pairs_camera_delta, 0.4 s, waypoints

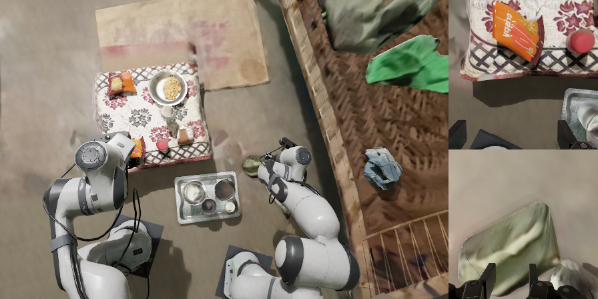R 242 69 1310, -15 13 98, 84 54 6, 38. L -364 64 941, -15 14 98, 97 -19 18, 88. Camera 1386, 15 -13 -98

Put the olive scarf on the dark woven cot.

R: position x=-2 y=+2 z=+9 rotation rx=-0.4 ry=+0.4 rz=+0.0 grip=+1 | L: position x=+0 y=+0 z=+0 rotation rx=-0.1 ry=+0.0 rz=+0.0
